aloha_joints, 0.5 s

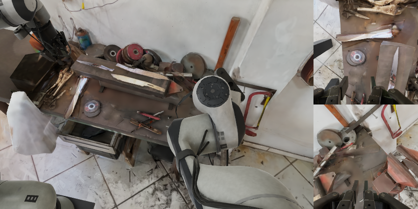R joints -20 -32 50 -151 12 153 68, 465 -148 295, 50 -9 -86, -64 -71 -30, 13. L joints 12 7 4 -106 -11 109 -67, 562 470 304, -2 -17 -99, 100 -5 -1, 44. Camera 0 -55 957, 53 11 -84, 20 -98 0
[0.212, 0.127, 0.065, -1.851, -0.188, 1.906, -1.171, 0.50, -0.347, -0.565, 0.880, -2.635, 0.203, 2.670, 1.190, 0.15]

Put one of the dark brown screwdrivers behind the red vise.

[0.208, 0.131, 0.068, -1.851, -0.155, 1.929, -1.182, 0.50, -0.587, -0.521, 1.219, -2.532, 0.196, 2.715, 1.535, 0.15]
